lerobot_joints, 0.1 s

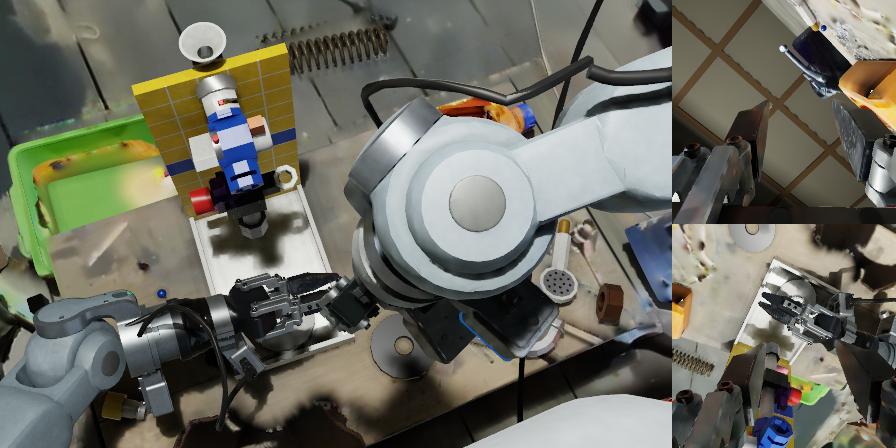R joints 66 47 -73 135 8 26 -73, 287 -66 323, 22 11 -97, -44 90 0, 47. L joints 23 -45 47 -88 102 -13 -45, 358 -78 120, -7 -99 -15, 72 5 -69, 40. Camera 100 30 984, 35 -15 -92, -39 -92 0
{"right_j1.pos": 65.5, "right_j2.pos": 47.1, "right_j3.pos": -73.1, "right_j4.pos": 135.2, "right_j5.pos": 8.0, "right_j6.pos": 25.6, "right_j7.pos": -73.2, "right_grip.pos": 47, "left_j1.pos": 23.3, "left_j2.pos": -45.1, "left_j3.pos": 47.0, "left_j4.pos": -87.7, "left_j5.pos": 102.3, "left_j6.pos": -13.0, "left_j7.pos": -44.9, "left_grip.pos": 40}

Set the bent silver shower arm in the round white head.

{"right_j1.pos": 73.6, "right_j2.pos": 45.6, "right_j3.pos": -74.0, "right_j4.pos": 135.4, "right_j5.pos": 14.8, "right_j6.pos": 28.1, "right_j7.pos": -72.9, "right_grip.pos": 47, "left_j1.pos": 21.7, "left_j2.pos": -46.9, "left_j3.pos": 48.3, "left_j4.pos": -88.2, "left_j5.pos": 107.4, "left_j6.pos": -12.3, "left_j7.pos": -44.3, "left_grip.pos": 40}
